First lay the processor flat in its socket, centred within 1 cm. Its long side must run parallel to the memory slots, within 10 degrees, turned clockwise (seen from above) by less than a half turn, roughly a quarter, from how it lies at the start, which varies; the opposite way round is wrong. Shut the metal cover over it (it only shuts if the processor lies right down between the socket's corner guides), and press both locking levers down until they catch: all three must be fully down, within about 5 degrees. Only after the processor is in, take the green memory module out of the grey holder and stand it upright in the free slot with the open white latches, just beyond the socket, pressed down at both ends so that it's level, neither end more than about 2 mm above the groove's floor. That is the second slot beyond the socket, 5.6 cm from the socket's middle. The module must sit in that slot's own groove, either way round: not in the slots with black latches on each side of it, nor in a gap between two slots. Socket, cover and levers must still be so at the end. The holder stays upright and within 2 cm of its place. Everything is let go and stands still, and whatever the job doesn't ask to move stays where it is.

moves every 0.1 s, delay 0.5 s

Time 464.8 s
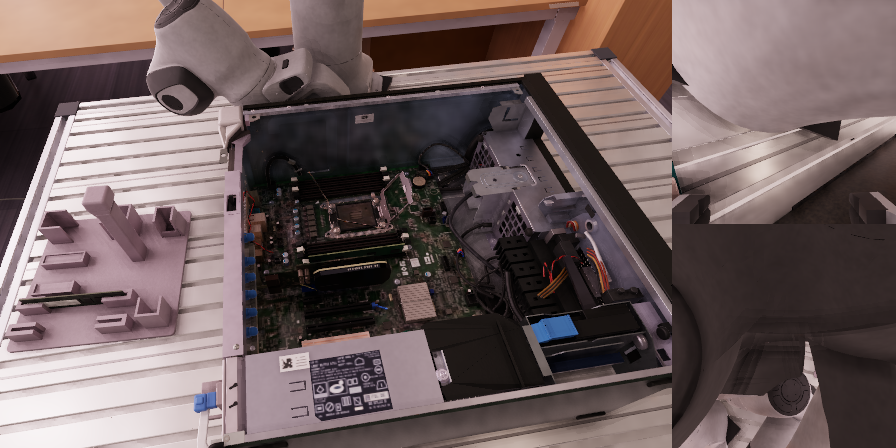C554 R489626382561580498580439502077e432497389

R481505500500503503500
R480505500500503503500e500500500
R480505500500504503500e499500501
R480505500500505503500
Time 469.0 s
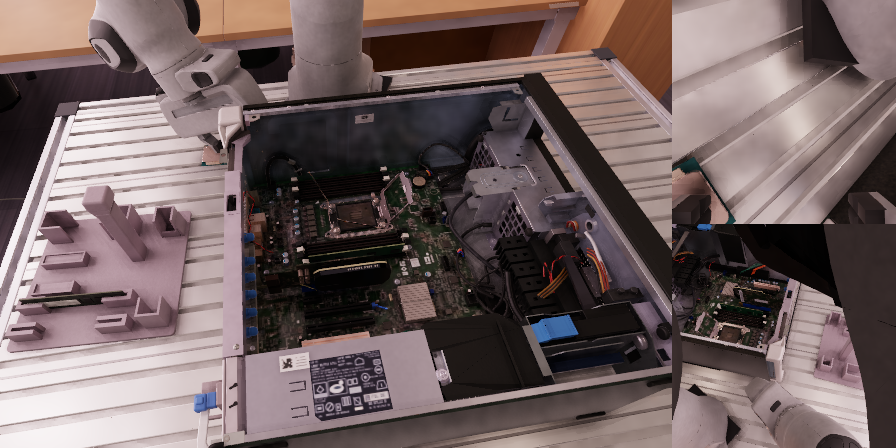C554 R454628384542588478583453469076e433492404

R479483521519539514500
R484487514518541514496
R489491507517542513500
R498498495513542511495
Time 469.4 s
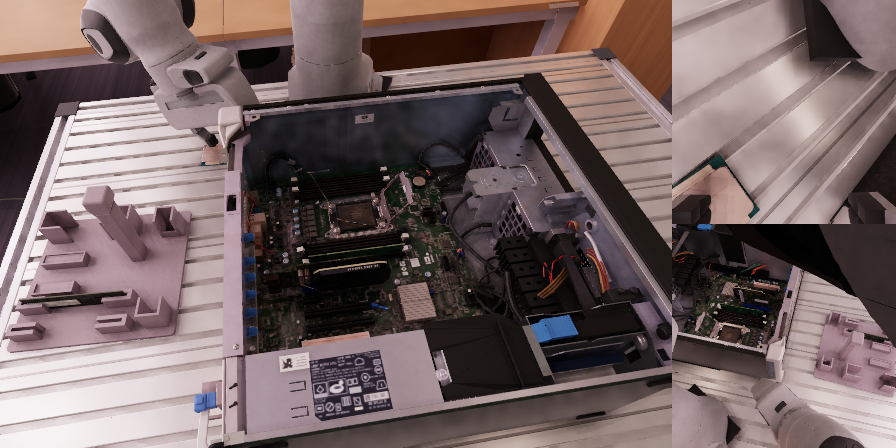C554 R448627387534592481579461453076e437489404

R506504488509542509500
R513507485506537506500
R518507487504533504500
R518504487502523502500
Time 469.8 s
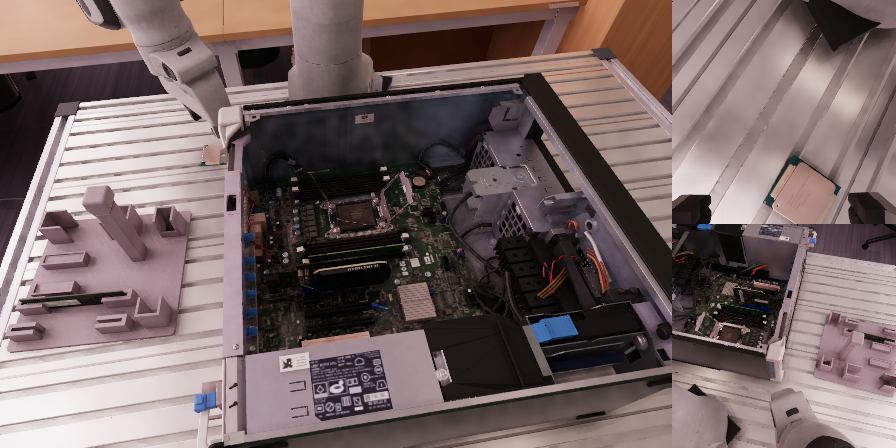C554 R438625396512599492556486418070e445482403

R517503486500515500500e503497506
R515500487499509499500
R514500488499506499500
R514499491499503499500
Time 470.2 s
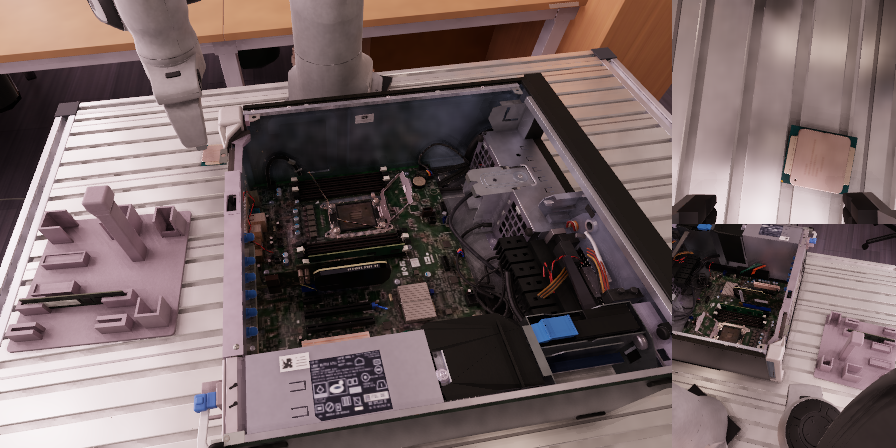C554 R436628392500600499521499402070e449479401

R513499494
R513499497
R513499499
R513499499
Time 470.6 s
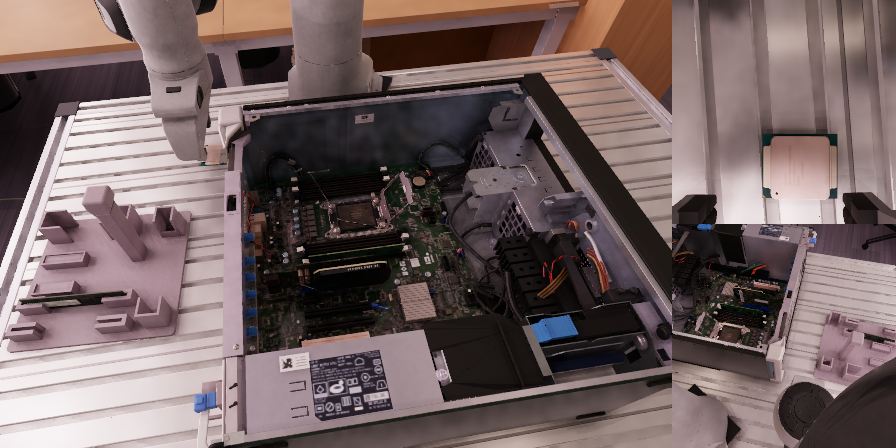C554 R438630389498600500509500400070e449479403

R514498499
R512498499
R508498499
R503498499
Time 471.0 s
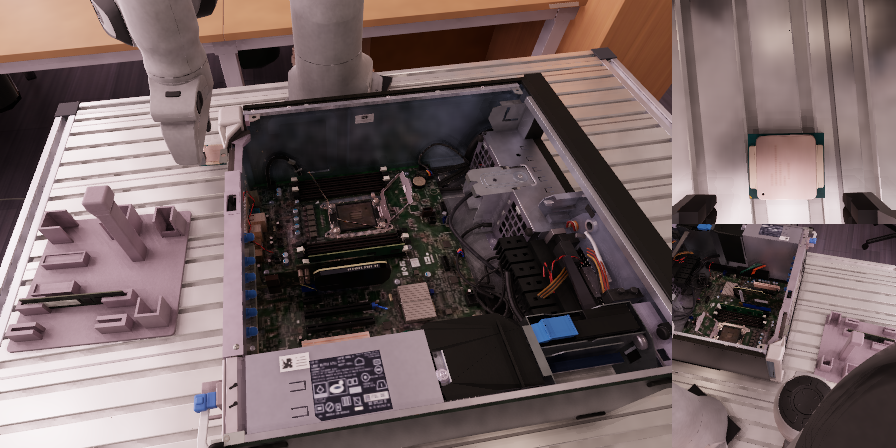C554 R438630388498600500508500400070e449479403

R500498499
R499498499
R499498500
R499498500
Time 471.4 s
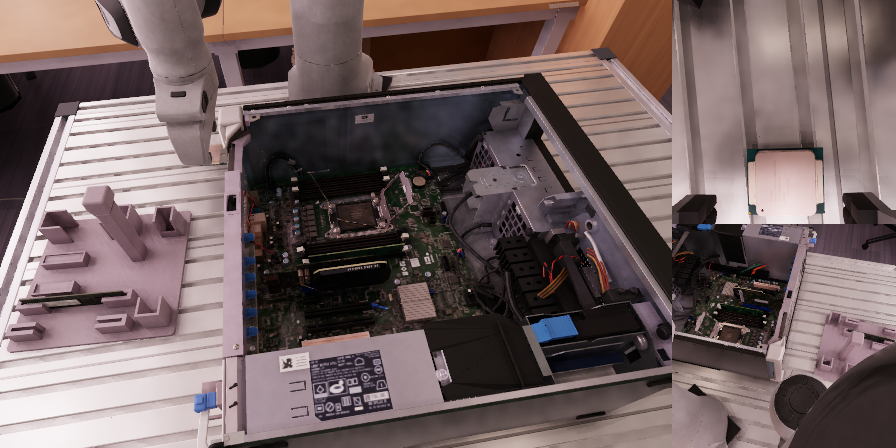C554 R441630388500600500507500400070e449479403

R499498500
hold
hold
hold
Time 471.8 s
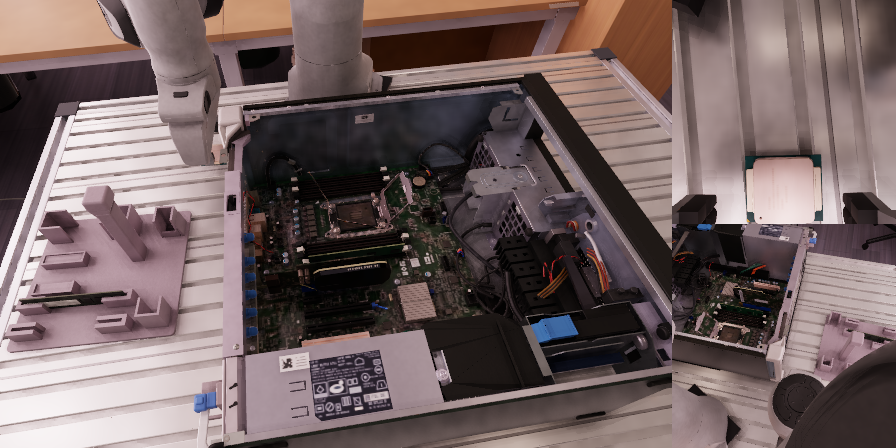C554 R441630388500600500507500400070e449479403

hold
hold
R501505499
R502509499
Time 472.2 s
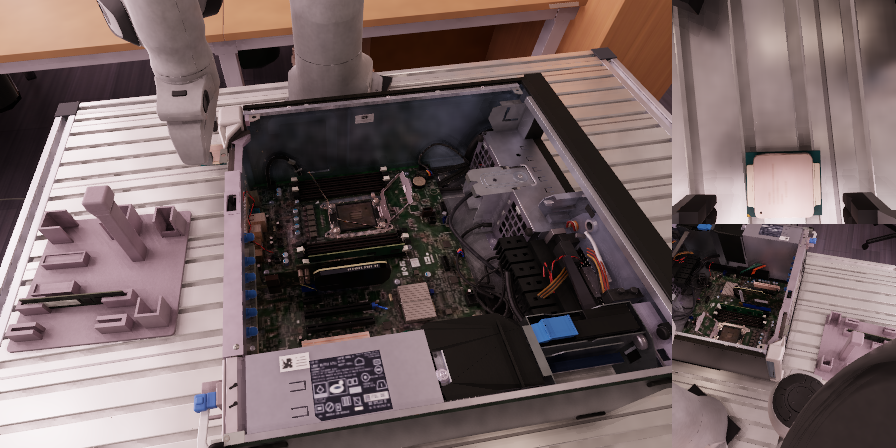C554 R441629388499600500507500400070e449479404

R501513498500500500496
R500516499
R500517500
R500518500
R499518499
R497517498
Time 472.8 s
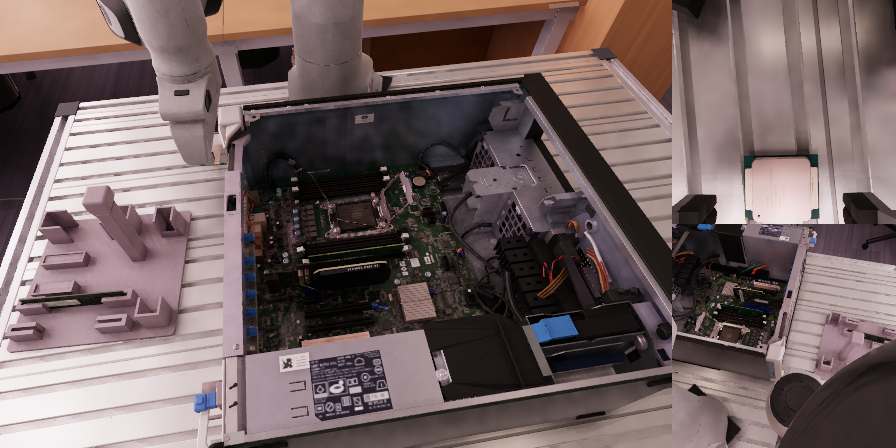C554 R442629387499600499508499400069e449479404

R496516498
R496515498
R496514498e483513496
R496513498e484512496
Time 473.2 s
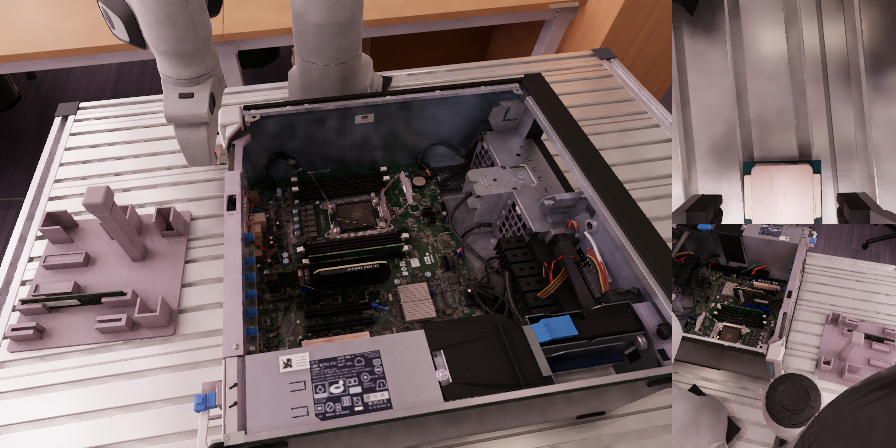C554 R443631388498600499508499400063e448480406

R496512497
R496512496
R497511496
R498511496
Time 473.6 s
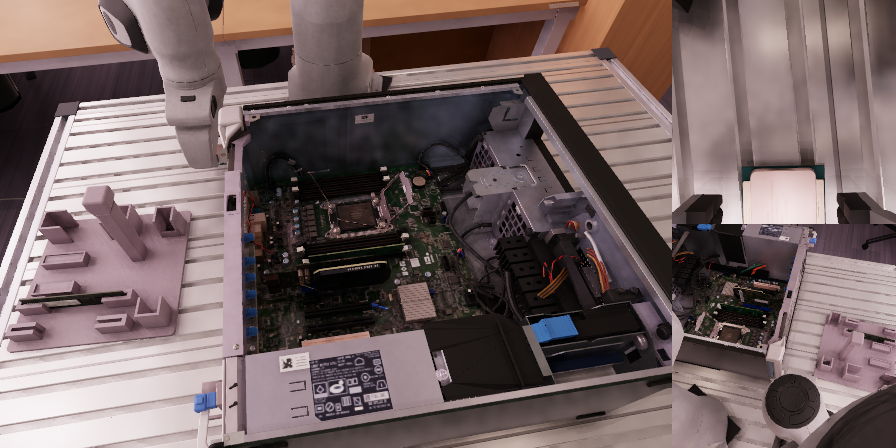C554 R443632388498600499508499400063e446481407

R500509497
R500506498
R500502500
R500500500
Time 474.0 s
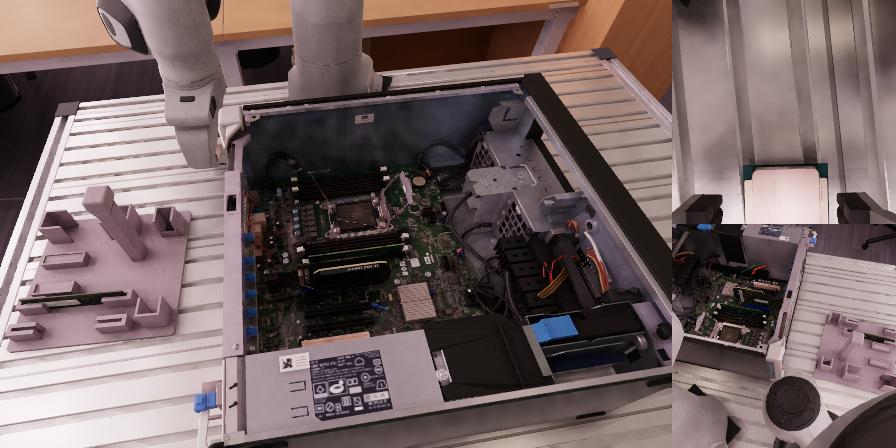C554 R442633388498600499507499400063e445482406

hold
hold
hold
Re500500500
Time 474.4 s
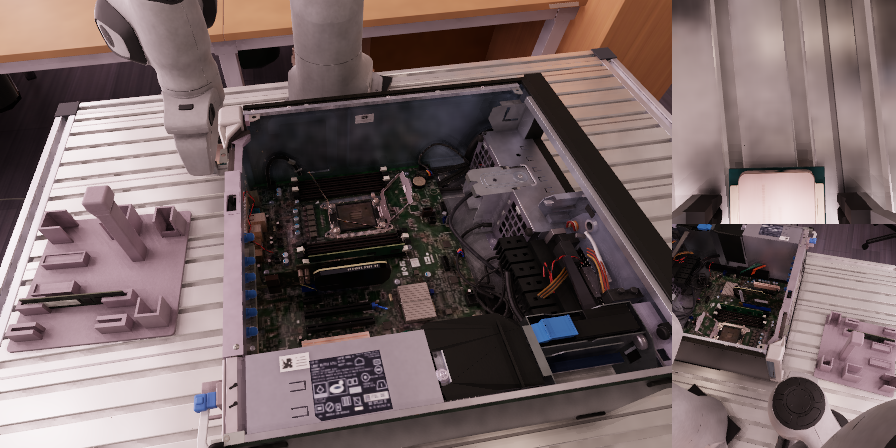C554 R442635387500600499508499400064e442484406

Re500500500
Re500500500
Re500500500
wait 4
R500500500500500500480
R500500500500500500480
R500498498500500500489
R500500500500500500492
R500500500500500500492
R500500500500500500492
hold
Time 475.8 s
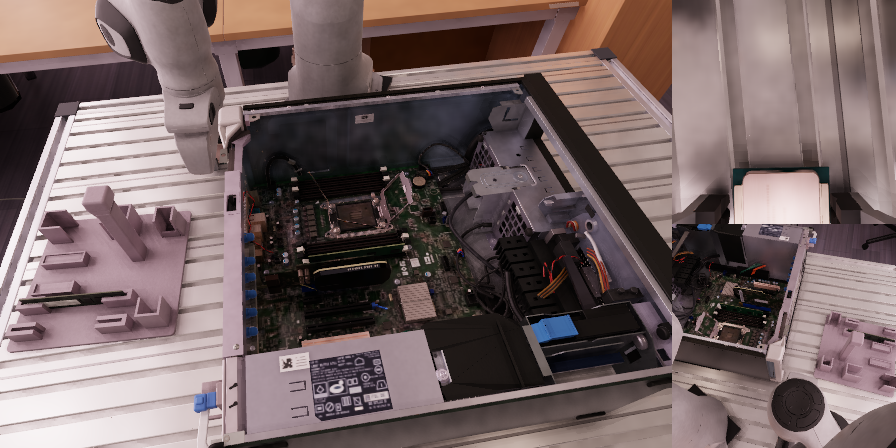C554 R442635388500600500507500400052e442484406

Re500500500
Re500500500
Re500500500
Re500500500
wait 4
R499494500
R497488501
R486483508506502506490
R476478514513504512490
R467472516519505518490
R463466517523507522490
R500500500500500500490
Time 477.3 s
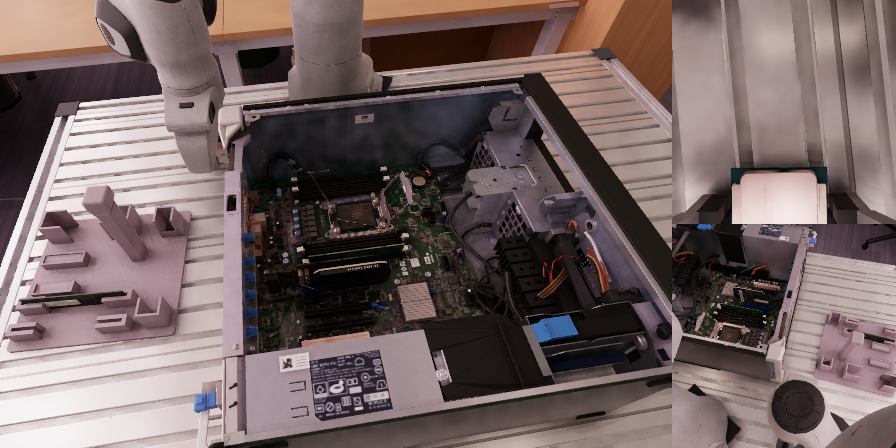C554 R442635389500600500508500400052e443483404

R500500500
hold
hold
Re499500504
